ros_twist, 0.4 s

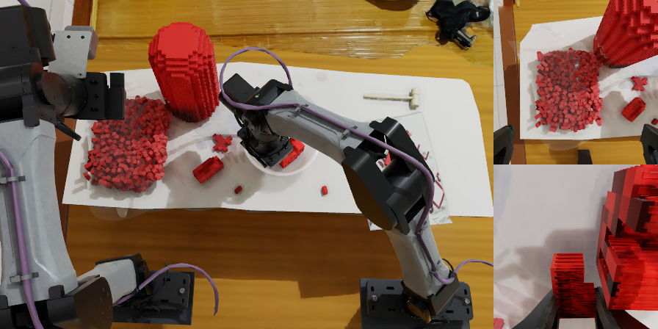R 292 35 27, 0 0 -100, -71 -71 -1, 23. L 282 315 305, 47 -2 -88, -1 -100 2, 90. Camera -47 50 933, 33 2 -94, 4 -100 -1

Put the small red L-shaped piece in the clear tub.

right_twist: {linear: {x: 0.001, y: 0.001, z: 0.000}, angular: {x: 0.00, y: 0.00, z: 0.00}}
right_gripper: {position: 0.000}
left_twist: {linear: {x: 0.000, y: 0.000, z: 0.000}, angular: {x: 0.00, y: 0.00, z: 0.00}}
left_gripper: {position: 0.090}
